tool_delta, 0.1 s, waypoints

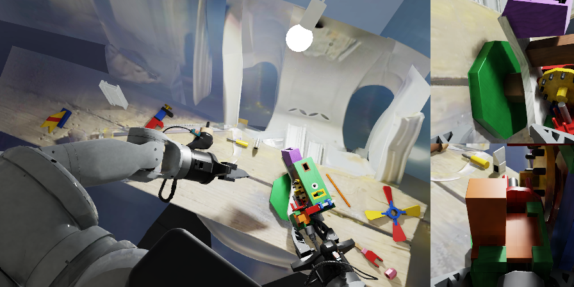R 212 894 103, -30 51 81, 94 0 35, 36. L 61 858 217, 82 57 -4, 54 -80 -25, 33. Camera 972, 0 94 33, 100 0 0

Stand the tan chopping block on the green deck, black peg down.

R500500500500500500464 L518448461539520512513
